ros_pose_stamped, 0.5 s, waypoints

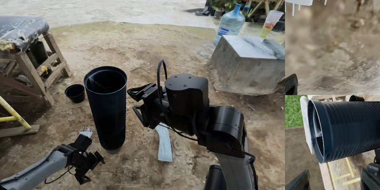R 215 -21 549, 64 69 -34, -24 -24 -94, 59. L 168 180 57, -2 -40 -92, 74 -62 25, 97. Camera -73 -35 861, 70 -2 -71, -1 -100 3
right_pose: {position: {x: 0.2148, y: -0.0214, z: 0.5492}, orientation: {x: -0.759, y: 0.304, z: -0.208, w: 0.538}}
right_gripper: {position: 0.0592}
left_pose: {position: {x: 0.1675, y: 0.1797, z: 0.0566}, orientation: {x: 0.896, y: 0.396, z: -0.089, w: 0.182}}
left_gripper: {position: 0.0971}

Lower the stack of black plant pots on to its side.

right_pose: {position: {x: 0.2674, y: 0.0322, z: 0.5175}, orientation: {x: -0.761, y: 0.308, z: -0.200, w: 0.535}}
right_gripper: {position: 0.0583}
left_pose: {position: {x: 0.1674, y: 0.1799, z: 0.0566}, orientation: {x: 0.896, y: 0.396, z: -0.089, w: 0.182}}
left_gripper: {position: 0.0977}
